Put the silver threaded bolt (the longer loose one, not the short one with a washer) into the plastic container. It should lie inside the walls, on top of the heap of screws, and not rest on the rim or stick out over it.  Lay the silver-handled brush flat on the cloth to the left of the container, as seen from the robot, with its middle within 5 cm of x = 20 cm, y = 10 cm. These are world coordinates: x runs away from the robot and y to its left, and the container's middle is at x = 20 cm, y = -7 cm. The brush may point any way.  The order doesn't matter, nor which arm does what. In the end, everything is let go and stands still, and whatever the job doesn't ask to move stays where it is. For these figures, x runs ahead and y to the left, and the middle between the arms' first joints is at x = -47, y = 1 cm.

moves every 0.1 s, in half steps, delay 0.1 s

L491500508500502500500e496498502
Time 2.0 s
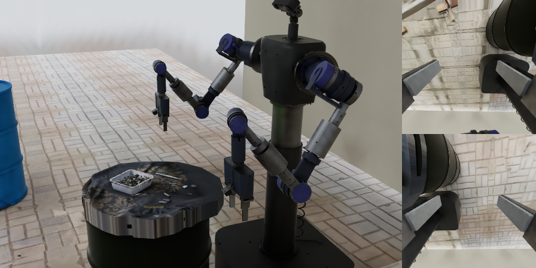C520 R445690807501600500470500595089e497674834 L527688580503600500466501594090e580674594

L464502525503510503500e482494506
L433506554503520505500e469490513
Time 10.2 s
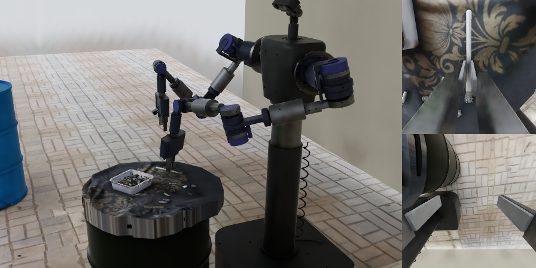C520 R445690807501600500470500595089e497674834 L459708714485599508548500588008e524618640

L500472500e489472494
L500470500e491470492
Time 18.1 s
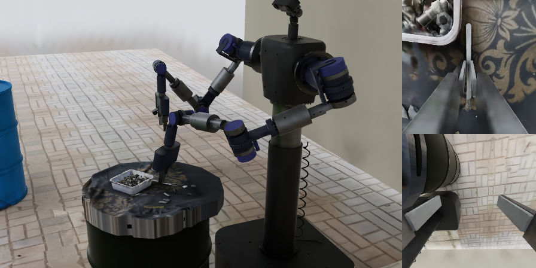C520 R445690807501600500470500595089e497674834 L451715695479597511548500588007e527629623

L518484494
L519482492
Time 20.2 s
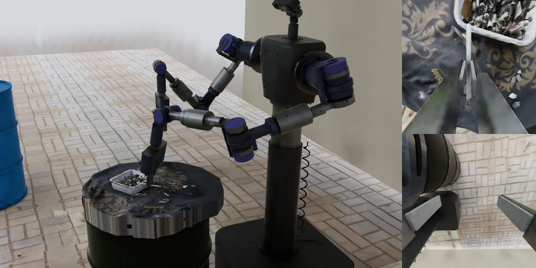C520 R445690807501600500470500595089e497674834 L441703666482598512536495593007e525621605

L471492450504490501494e501490483
L494498492
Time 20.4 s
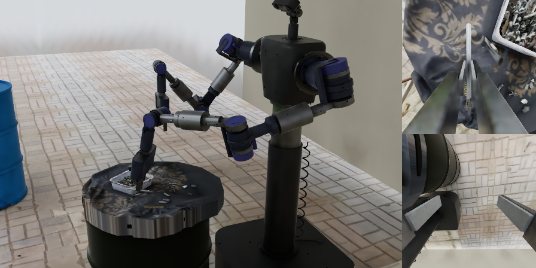C520 R445690807501600500470500595089e497674834 L432702651480597514527492596007e525618601

hold
hold
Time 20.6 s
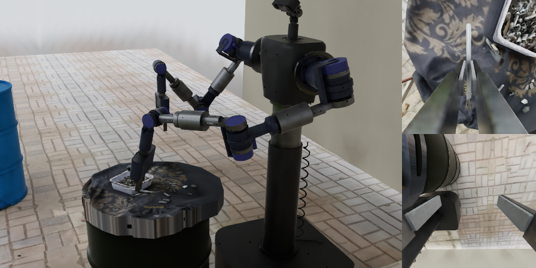C520 R445690807501600500470500595089e497674834 L432702651480597514527492596007e525618601

hold
L500512500
L500524500
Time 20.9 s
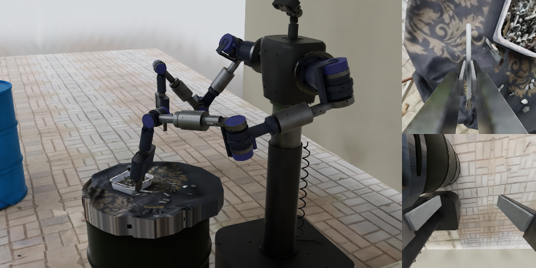C520 R445690807501600500470500595089e497674834 L431702651480597514527492596007e525618601

L500528500
L503530500
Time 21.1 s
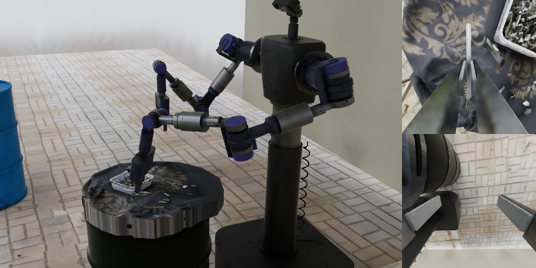C520 R445690807501600500470500595089e497674834 L431704651480597515527491596007e525619602

L502520501
L500520500
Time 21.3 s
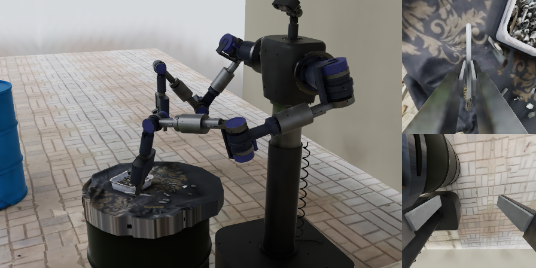C520 R445690807501600500470500595089e497674834 L431707651480597515527491596007e526620602

L500524500
L501530498
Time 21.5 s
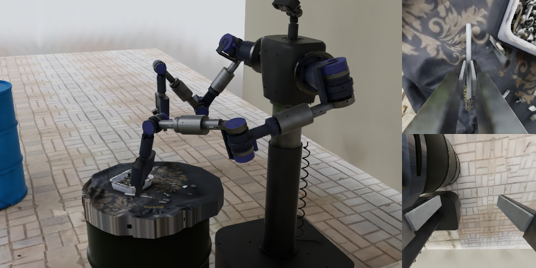C520 R445690807501600500470500595089e497674834 L431709651480597515527491596007e526621603

L500528500
L502520501
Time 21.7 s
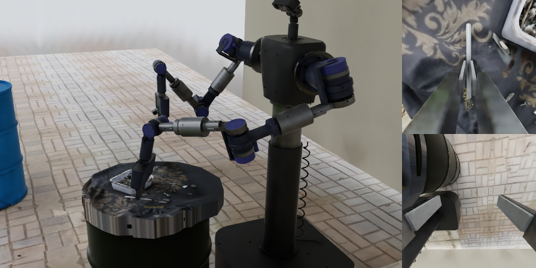C520 R445690807501600500470500595089e497674834 L431712651480597515527491596007e526622604

L502512501
L500510500
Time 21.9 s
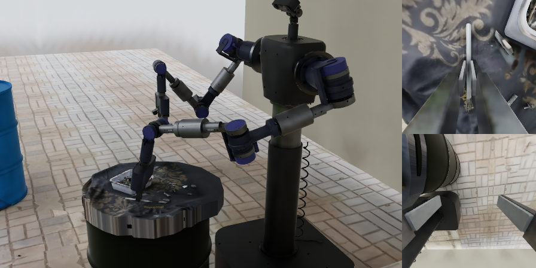C520 R445690807501600500470500595089e497674834 L431713651480597515527491596007e526623605

L500512500
L500512500
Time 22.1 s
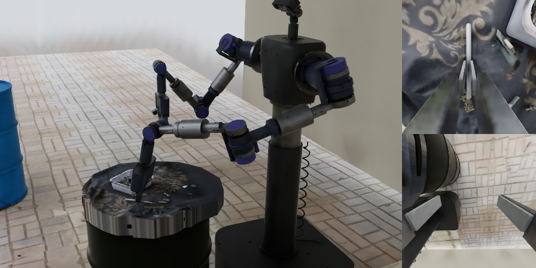C520 R445690807501600500470500595089e497674834 L431714651480597515527491596007e526623605

L500510500
L500506500
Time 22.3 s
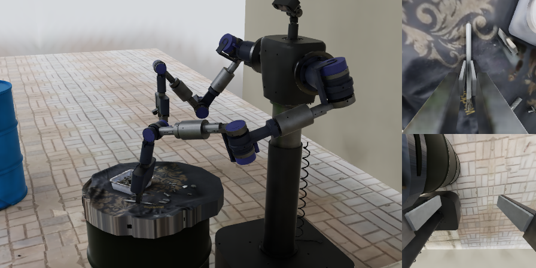C520 R445690807501600500470500595089e497674834 L431715651480597515527491596007e526624606

L500504500
hold
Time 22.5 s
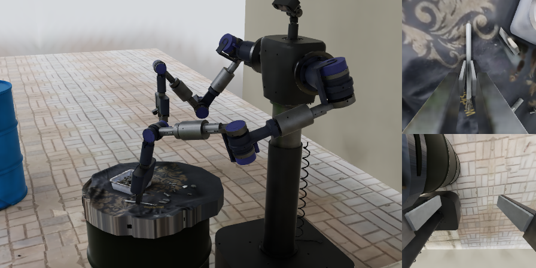C520 R445690807501600500470500595089e497674834 L431716651480597514527491596007e526624606

L500502500500500500514
L500502500500500500514
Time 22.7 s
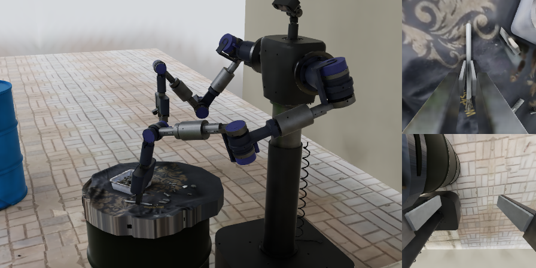C520 R445690807501600500470500595089e497674834 L431716651480597514527491596011e526624606

L502502501500500500506
hold
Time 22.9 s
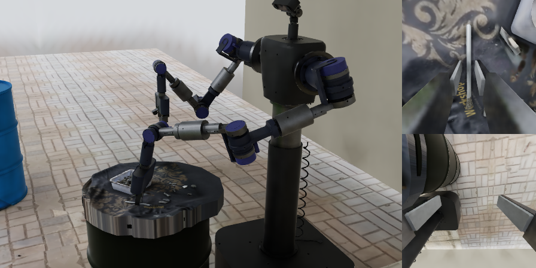C520 R445690807501600500470500595089e497674834 L431716651480597514527491596021e526624606

hold
hold
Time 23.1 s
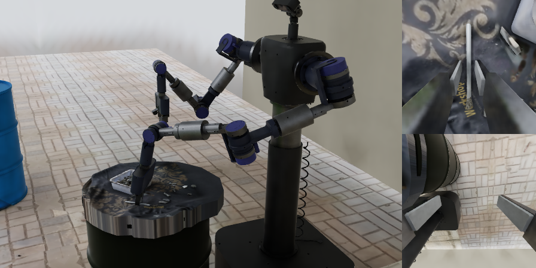C520 R445690807501600500470500595089e497674834 L431716651480597514527491596021e526624606

L500488500500500500507
L500476500500500500507
L500472500
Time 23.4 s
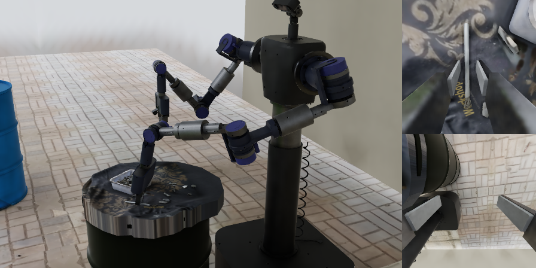C520 R445690807501600500470500595089e497674834 L432716651480597515527491596026e526624606

L498470499
L498470499
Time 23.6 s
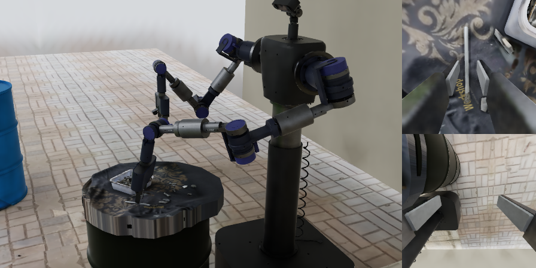C520 R445690807501600500470500595089e497674834 L432713651480597515527491596027e526623605

L500474500
L500486500
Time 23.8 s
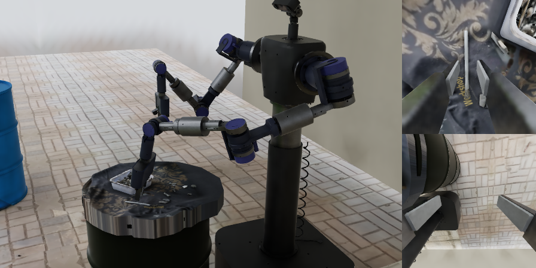C520 R445690807501600500470500595089e497674834 L432710651480597515527491596027e526621604

hold
hold
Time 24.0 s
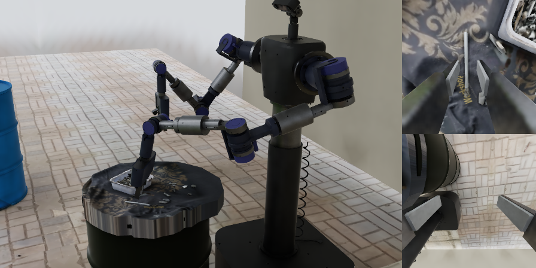C520 R445690807501600500470500595089e497674834 L432709651480597515527491596027e526621603

hold
L512504507497510500500e502504494
L547508528494534498500e510512485
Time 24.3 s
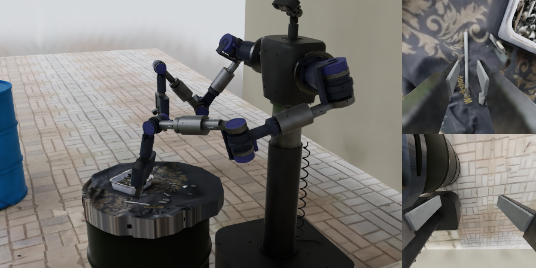C520 R445690807501600500470500595089e497674834 L432708652480597515529492595027e526621603

L586512547490560497500e516522474
L610512551487576497500e521528468
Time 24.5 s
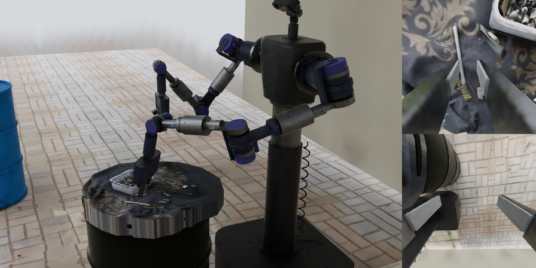C520 R445690807501600500470500595089e497674834 L438709655483597515544494589027e527622601

L615510545487578497500e522528467
L601504534490566500500e520524472
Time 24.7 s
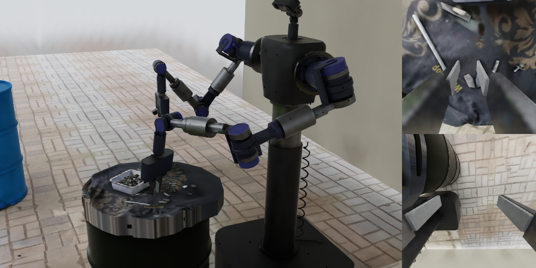C520 R445690807501600500470500595089e497674834 L450710661488598514568498573027e529625598

L567500519494542501500e515516479
L526500506497516500500e505506491
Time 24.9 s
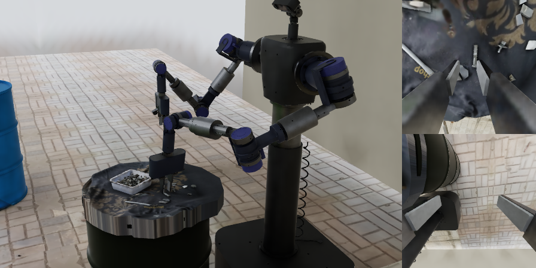C520 R445690807501600500470500595089e497674834 L460710664491599513582500557027e531627595

L504500501
hold
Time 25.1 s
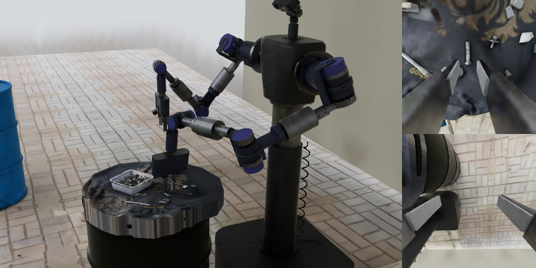C520 R445690807501600500470500595089e497674834 L462710665492599513585500553027e531628595

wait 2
L495506509500498500495
L488510518500496500495
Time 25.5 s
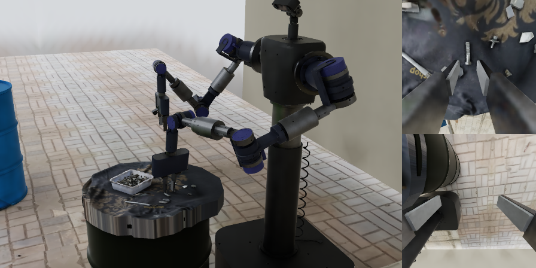C520 R445690807501600500470500595089e497674834 L461710665492599513584500554026e531628595

L485510524501496498500
L492506516
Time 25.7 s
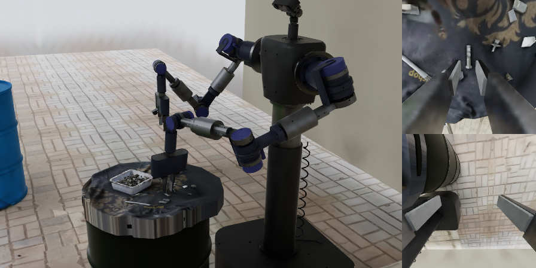C520 R445690807501600500470500595089e497674834 L460711666492599513584500555023e530628597

L495510509
L496518507
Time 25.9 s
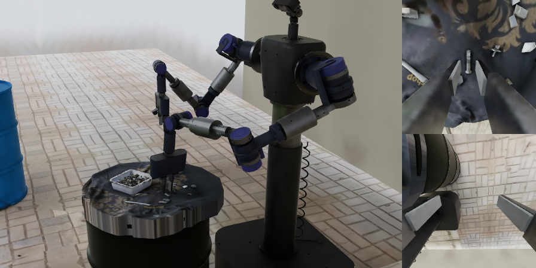C520 R445690807501600500470500595089e497674834 L459712668492599513583499556023e530628599

L498516506
L500514503
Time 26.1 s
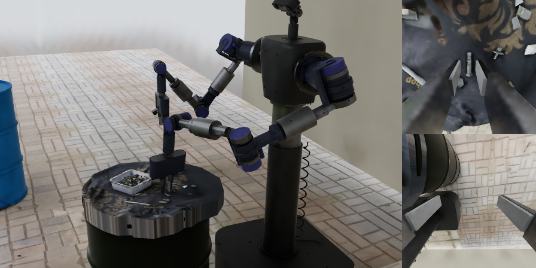C520 R445690807501600500470500595089e497674834 L459714669492599513583499556023e530628600

L500510500
L500510500
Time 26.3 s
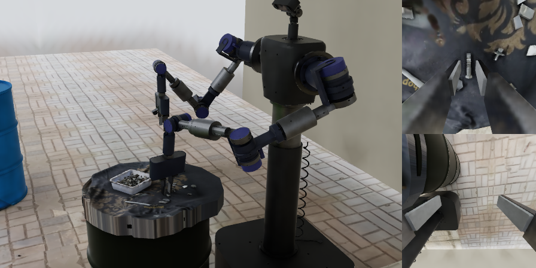C520 R445690807501600500470500595089e497674834 L459715669492599513583499556023e530629601

L500508500
L500508500
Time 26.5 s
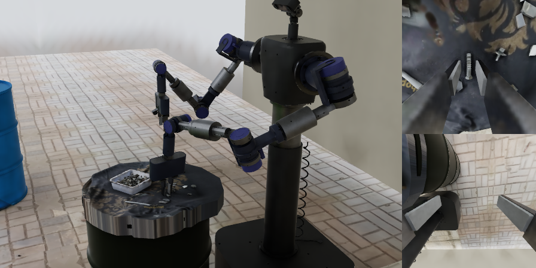C520 R445690807501600500470500595089e497674834 L459716669492599513583499556023e530629601

L500506500
hold
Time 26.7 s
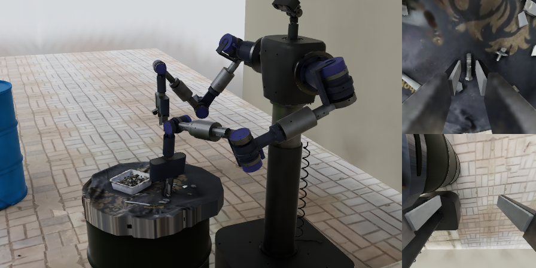C520 R445690807501600500470500595089e497674834 L459716669492599513583499556023e530630601

L502500501500500500477
L502500501500500500477
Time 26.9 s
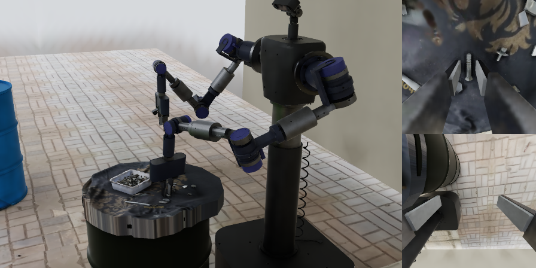C520 R445690807501600500470500595089e497674834 L459717669492599513583499556018e530630601

L500500500500500500489
L500500500500500500489
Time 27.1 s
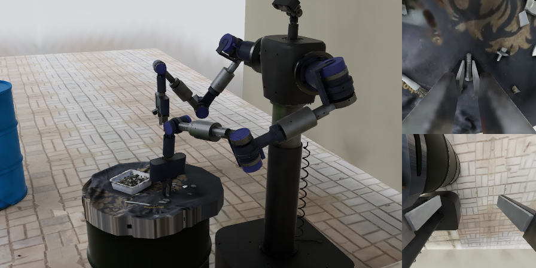C520 R445690807501600500470500595089e497674834 L459717669492599513583499556012e530630601

L500500500500500500489
L500488500
L500476500
L500472500
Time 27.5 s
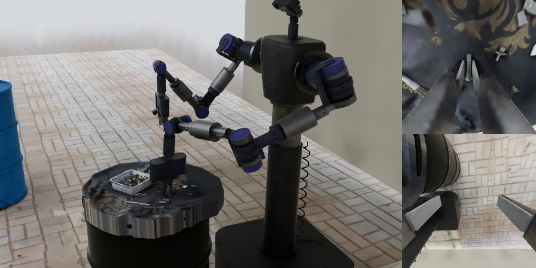C520 R445690807501600500470500595089e497674834 L459716669492599513583499555012e530629601

L498470499
L500478500
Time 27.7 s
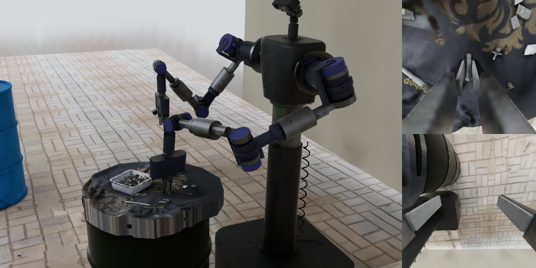C520 R445690807501600500470500595089e497674834 L459714669492599513583500555012e530628601

L500478500
L500474500
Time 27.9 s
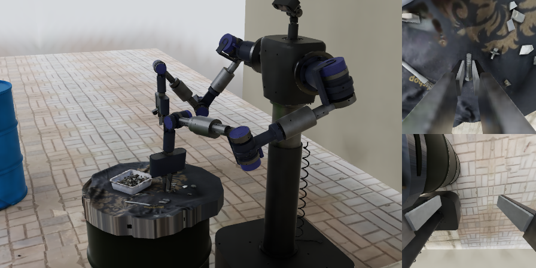C520 R445690807501600500470500595089e497674834 L459711669492599513583500555012e529627600

L497470500
L497470500
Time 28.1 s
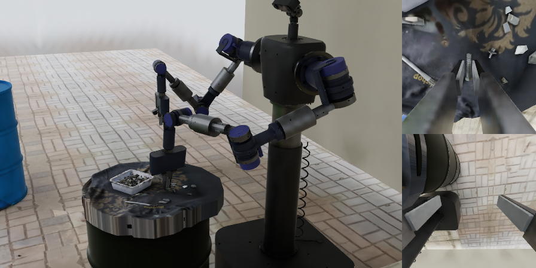C520 R445690807501600500470500595089e497674834 L459708669492599513583500555012e529626600

L500476500
L500488500
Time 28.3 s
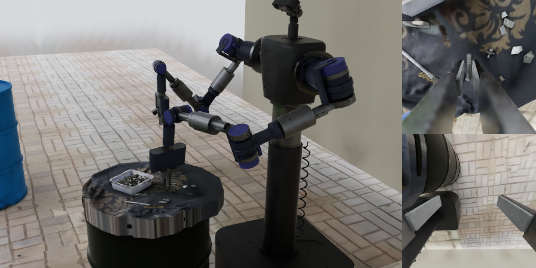C520 R445690807501600500470500595089e497674834 L459705669492599513583500555012e528625599

hold
hold
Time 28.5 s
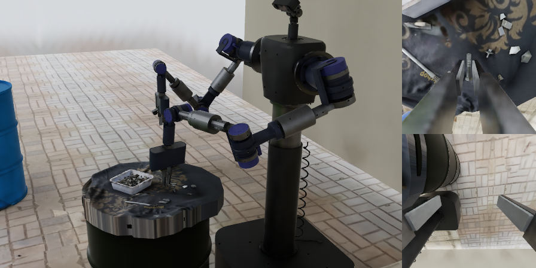C520 R445690807501600500470500595089e497674834 L459704669492599513583500555012e528624599

hold
L484502513500498503490e494496513
L443504541501494511490e479482548
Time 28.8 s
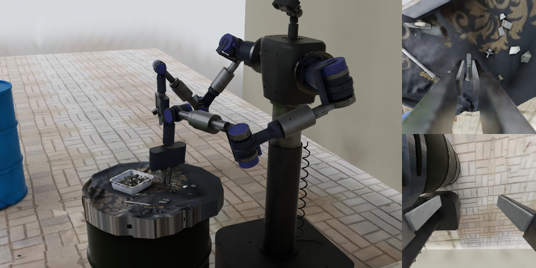C520 R445690807501600500470500595089e497674834 L458704669492599513583500556012e528624600

L394498573502492520490e466464589
L357480587502492530490e462448619
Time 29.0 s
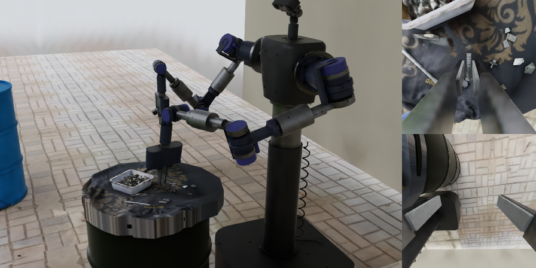C520 R445690807501600500470500595089e497674834 L450705674486598513581504558012e526622606

L345458582501492537490e471444624
L362442568501492534490e482450607
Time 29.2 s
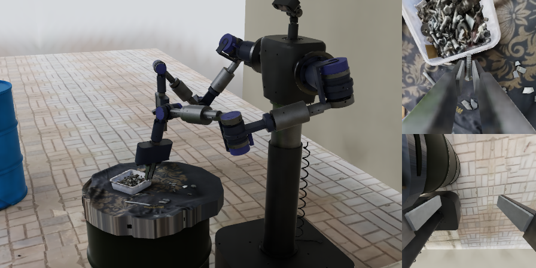C520 R445690807501600500470500595089e497674834 L435702683475596513578513561012e522616618

L409450545501496524490e492466573
L465476521500500510490e498486527
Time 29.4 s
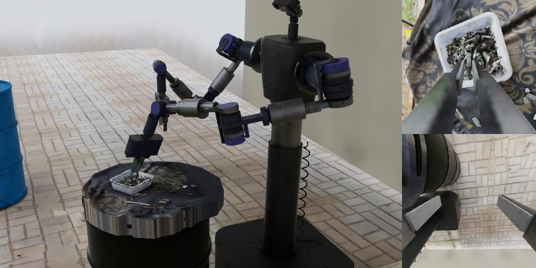C520 R445690807501600500470500595089e497674834 L422697689464592513575521563012e521612628

L493494505
hold
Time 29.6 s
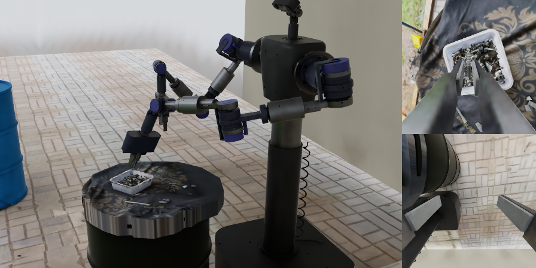C520 R445690807501600500470500595089e497674834 L419695691461591513574523563012e520610631

hold
hold
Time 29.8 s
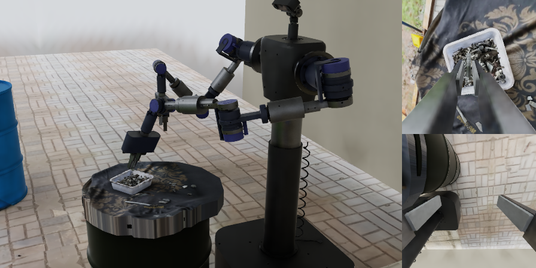C520 R445690807501600500470500595089e497674834 L419695691461591513574523563012e520611631

hold
L500512500
L500524500
L500528500
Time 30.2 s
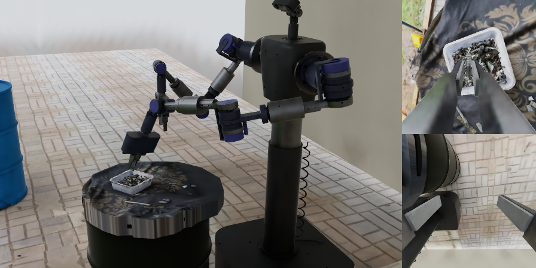C520 R445690807501600500470500595089e497674834 L419696690461591512574523563012e520611631

L502526501
L502524501
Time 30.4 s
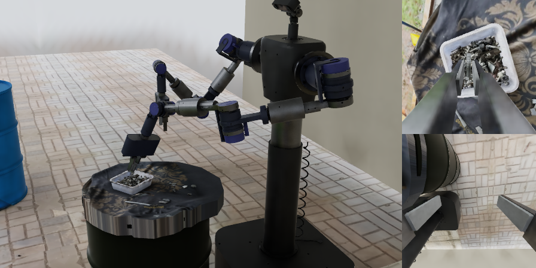C520 R445690807501600500470500595089e497674834 L419699690461591512574523563012e521613632

L500520500
L500518500
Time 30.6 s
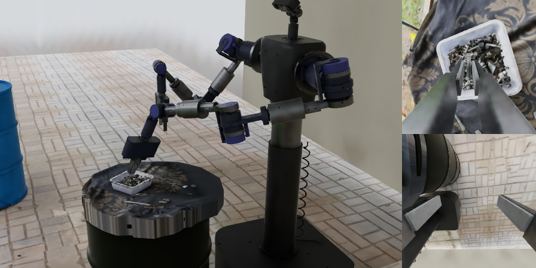C520 R445690807501600500470500595089e497674834 L419701690461591512574523563012e521614633

L502516501
L502516501
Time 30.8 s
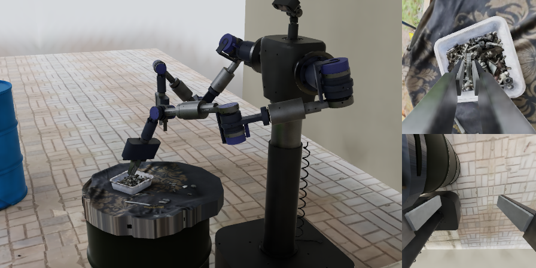C520 R445690807501600500470500595089e497674834 L419703690461591512574523563012e522615634

L500514500
L500512500
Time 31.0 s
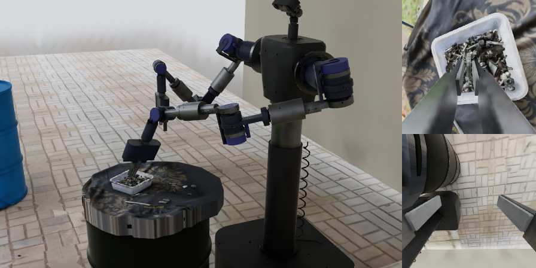C520 R445690807501600500470500595089e497674834 L419704690461591512574523563012e522615635

L500512500
L500510500
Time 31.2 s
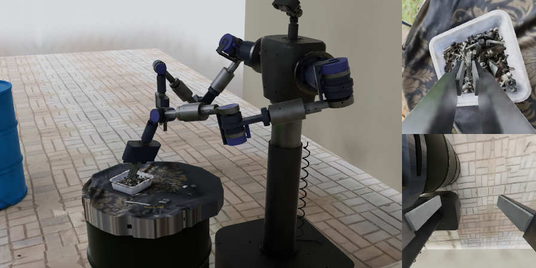C520 R445690807501600500470500595089e497674834 L419706690461591512574523563012e522616636

L500506500e498496496
L500504500e497494495
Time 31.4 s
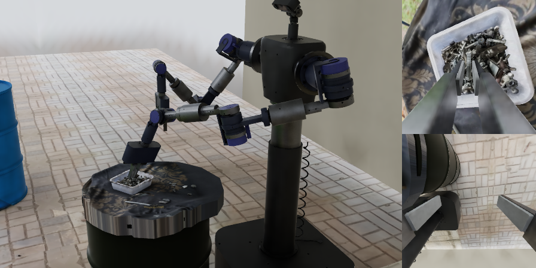C520 R445690807501600500470500595089e497674834 L419707691461591512574523563012e523616636

L500502500500500500514
L500500500502500501509
